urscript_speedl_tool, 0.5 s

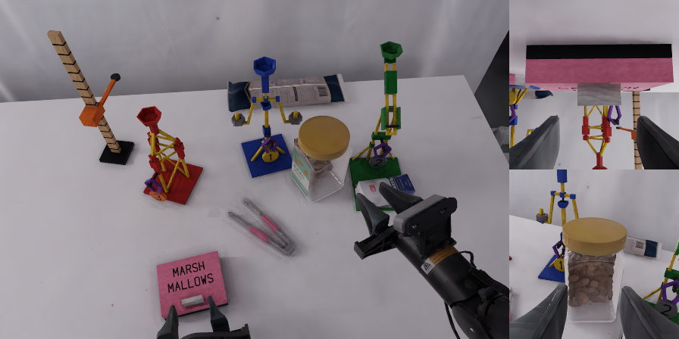R 165 542 326, -44 18 88, 90 0 45, 37. L -125 640 178, -21 46 87, -97 -1 -23, 50. Camera 707, -3 82 58, 100 4 0

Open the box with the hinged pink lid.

speedl(in_tool([0.000, 0.000, 0.000, 0.00, 0.00, 0.00]), a=5) # right
rq_move(167) # right
speedl(in_tool([0.000, -0.004, 0.033, 0.00, 0.00, 0.00]), a=5) # left
rq_move(130) # left
